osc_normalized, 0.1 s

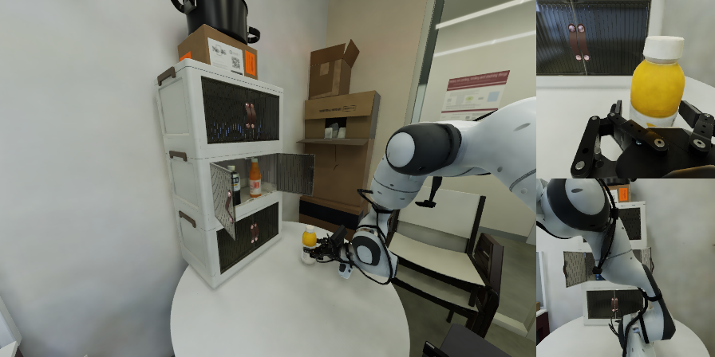R 664 -199 92, 94 25 -21, 26 -97 1, 89. Camera 164 339 612, 82 -51 -25, -53 -85 -1

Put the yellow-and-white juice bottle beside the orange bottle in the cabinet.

[-0.001, -0.001, 0.002, 0.000, 0.000, 0.000, -0.99]
